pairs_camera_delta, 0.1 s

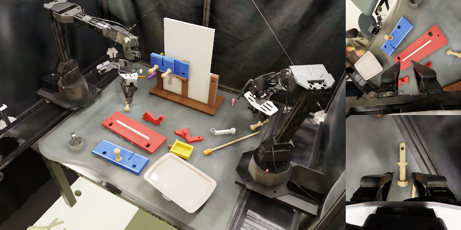R 370 15 1167, 24 61 76, 51 58 -63, 31. L -169 -56 1035, -13 92 37, -29 -39 87, 26. Camera 855, 0 -74 -68

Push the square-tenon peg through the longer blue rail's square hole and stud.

R: position x=+0 y=+0 z=+0 grip=+1 | L: position x=-16 y=+47 z=-29 rotation rx=+6.9 ry=+17.3 rz=+7.9 grip=+1
